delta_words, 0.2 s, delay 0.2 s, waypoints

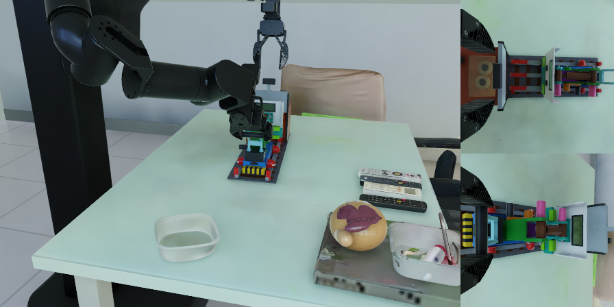R 65 417 1183, 17 64 75, 97 0 -23, 64. L 136 278 1507, -5 97 -25, -98 0 22, 66. Camera 556, 0 37 93, 100 0 0

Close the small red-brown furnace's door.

R left 3 near 12 tipaway 0 close 41 L up 1 tipaway 0
